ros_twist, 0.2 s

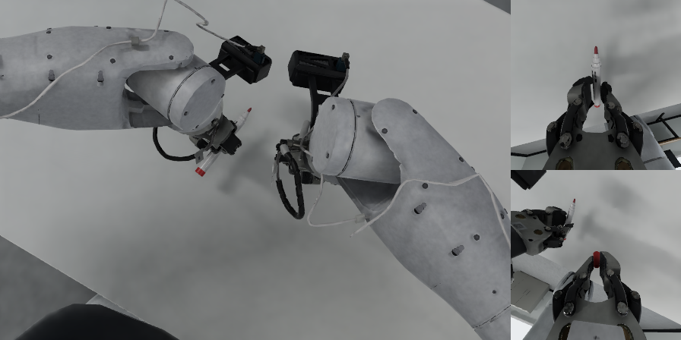R 399 24 142, 0 26 -97, 42 -88 -24, 10. L 386 139 53, 4 -19 -98, -15 -97 19, 13. Camera 218 -14 1045, 15 9 -98, 50 -87 0

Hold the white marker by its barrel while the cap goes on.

right_twist: {linear: {x: -0.002, y: 0.001, z: -0.001}, angular: {x: 0.00, y: 0.00, z: 0.00}}
right_gripper: {position: 0.000}
left_twist: {linear: {x: 0.006, y: 0.008, z: -0.077}, angular: {x: 0.33, y: 0.20, z: 0.50}}
left_gripper: {position: 0.000}
